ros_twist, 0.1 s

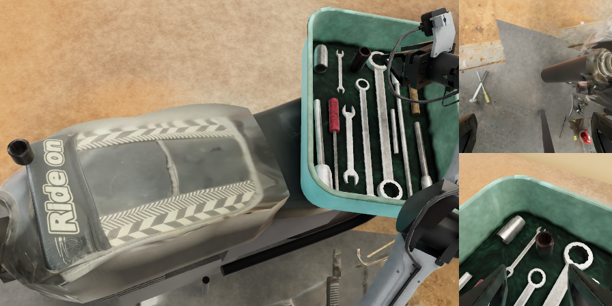R 502 -566 135, 80 26 -54, 27 -96 -6, 55. L 280 358 168, 46 1 -89, -1 -100 -2, 98. Camera 60 -7 752, 42 -24 -88, -26 -96 13

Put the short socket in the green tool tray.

right_twist: {linear: {x: -0.061, y: 0.106, z: 0.068}, angular: {x: 0.02, y: 0.06, z: 0.07}}
right_gripper: {position: 0.058}
left_twist: {linear: {x: 0.000, y: 0.000, z: 0.000}, angular: {x: 0.00, y: 0.00, z: 0.00}}
left_gripper: {position: 0.098}
